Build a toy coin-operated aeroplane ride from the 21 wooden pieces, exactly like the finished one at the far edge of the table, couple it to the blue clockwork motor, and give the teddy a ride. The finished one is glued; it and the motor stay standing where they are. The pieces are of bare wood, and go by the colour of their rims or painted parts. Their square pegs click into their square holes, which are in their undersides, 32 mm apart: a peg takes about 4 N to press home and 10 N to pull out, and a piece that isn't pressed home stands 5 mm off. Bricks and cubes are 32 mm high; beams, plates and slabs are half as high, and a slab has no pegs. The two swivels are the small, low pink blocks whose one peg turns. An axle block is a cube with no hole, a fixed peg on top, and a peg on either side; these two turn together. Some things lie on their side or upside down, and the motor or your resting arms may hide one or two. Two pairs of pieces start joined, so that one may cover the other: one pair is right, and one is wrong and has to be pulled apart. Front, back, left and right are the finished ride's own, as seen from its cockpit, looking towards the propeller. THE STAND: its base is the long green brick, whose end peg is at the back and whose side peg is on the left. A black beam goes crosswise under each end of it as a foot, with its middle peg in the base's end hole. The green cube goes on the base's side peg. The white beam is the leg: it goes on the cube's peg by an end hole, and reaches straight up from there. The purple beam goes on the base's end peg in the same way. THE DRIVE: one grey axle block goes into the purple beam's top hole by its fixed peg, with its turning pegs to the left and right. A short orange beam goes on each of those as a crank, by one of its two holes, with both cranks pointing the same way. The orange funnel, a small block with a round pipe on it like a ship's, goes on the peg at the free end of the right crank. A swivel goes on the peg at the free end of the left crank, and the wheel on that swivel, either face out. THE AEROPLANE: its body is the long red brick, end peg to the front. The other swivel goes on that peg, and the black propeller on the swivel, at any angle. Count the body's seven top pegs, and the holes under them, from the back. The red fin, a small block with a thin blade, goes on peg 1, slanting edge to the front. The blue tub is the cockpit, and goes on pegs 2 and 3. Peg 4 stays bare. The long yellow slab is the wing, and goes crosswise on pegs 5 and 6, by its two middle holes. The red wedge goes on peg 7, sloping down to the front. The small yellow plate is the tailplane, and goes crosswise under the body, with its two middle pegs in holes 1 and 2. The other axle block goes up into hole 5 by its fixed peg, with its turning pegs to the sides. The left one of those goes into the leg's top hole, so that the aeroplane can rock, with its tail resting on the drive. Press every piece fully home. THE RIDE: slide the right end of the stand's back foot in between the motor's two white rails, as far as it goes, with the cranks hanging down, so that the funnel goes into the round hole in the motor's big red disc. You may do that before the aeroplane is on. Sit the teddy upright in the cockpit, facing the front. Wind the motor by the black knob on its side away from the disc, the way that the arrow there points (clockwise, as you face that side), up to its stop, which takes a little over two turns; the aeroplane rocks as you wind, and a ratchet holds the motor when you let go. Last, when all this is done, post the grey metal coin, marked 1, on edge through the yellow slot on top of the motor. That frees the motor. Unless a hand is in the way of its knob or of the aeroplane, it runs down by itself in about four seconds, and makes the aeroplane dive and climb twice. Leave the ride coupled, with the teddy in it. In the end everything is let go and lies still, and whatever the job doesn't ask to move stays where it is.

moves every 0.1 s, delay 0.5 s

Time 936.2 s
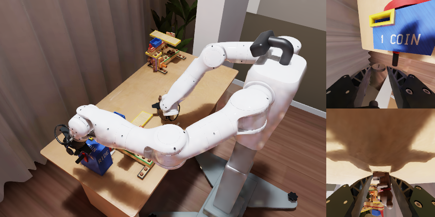C545 R497751516487568572402500482043e552646486 L398705401452587513575548454035e501643361

L497493503
R498498501 L497493503
L497493503
L497494502
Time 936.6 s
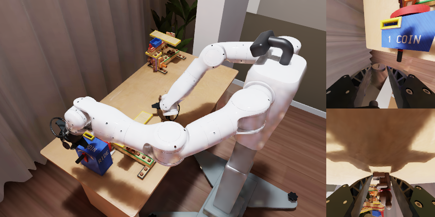C545 R497752516487568572401500483050e553647488 L396698402451586513574549455035e500641362

R501492491 L498496501
R503484483 L499498501
R502480481494501502500
R501480485489503504500
